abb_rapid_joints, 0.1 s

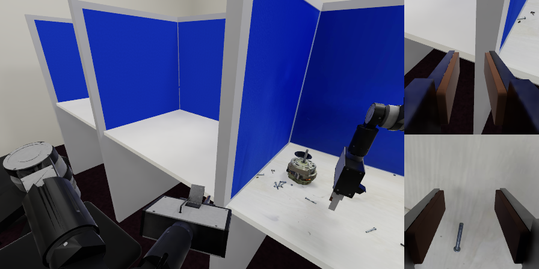R joints 48 96 66 88 27 55 96, 571 -436 38, 2 3 -100, -81 59 0, 35. L joints -13 110 0 -115 -40 112 -111, 477 -22 139, 88 -24 -41, -27 -96 -1, 17. Torso joints 332. Base. Camera 123 -2 472, 91 -4 -42, -3 -100 3
T_ROB_R: MoveAbsJ [47.5,95.8,66.2,88.3,27.0,55.4,95.6], vmax, fine, tool0;
T_ROB_R: g_MoveTo 35.2;
T_ROB_L: MoveAbsJ [-13.0,110.2,-0.5,-114.9,-39.9,112.0,-110.6], vmax, fine, tool0;
T_ROB_L: g_MoveTo 17.3;
Set_torso [332.4];
Set_base [0.0,0.0,0.0];

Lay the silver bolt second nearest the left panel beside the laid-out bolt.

T_ROB_R: MoveAbsJ [43.9,99.4,65.1,81.1,29.1,60.6,104.7], vmax, fine, tool0;
T_ROB_R: g_MoveTo 22.4;
T_ROB_L: g_MoveTo 17.2;
